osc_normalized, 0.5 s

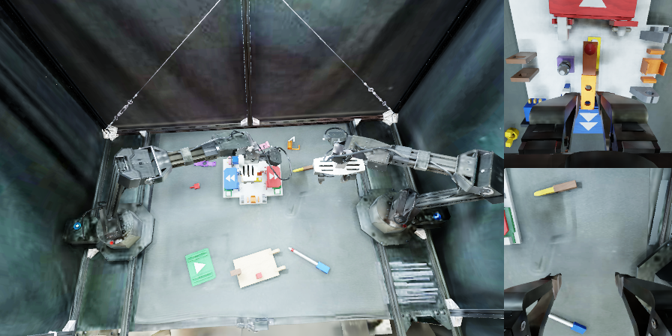R 95 -258 153, 0 0 -100, -5 -100 0, 62. L 178 24 70, 0 2 -100, -100 -2 0, 15. Camera -269 8 1036, 44 -1 -90, -5 -100 -2

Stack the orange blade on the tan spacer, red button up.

[0.000, 0.000, 0.000, 0.000, 0.000, 0.000, -0.92, -0.018, 0.002, -0.067, 0.000, 0.000, 0.000, 0.73]
